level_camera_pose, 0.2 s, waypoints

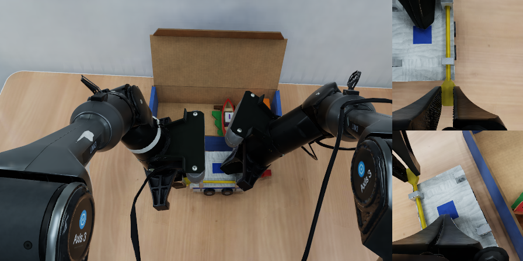R 58 603 324, -62 78 0, 33 26 91, 0. L -30 600 297, 32 95 0, 1 0 -100, 15. Camera 655, 0 83 56, 100 0 0
R515651331438578500533526591000 L493650324532595500501500400015

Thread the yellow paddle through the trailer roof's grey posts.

L495650325532595500500500400000
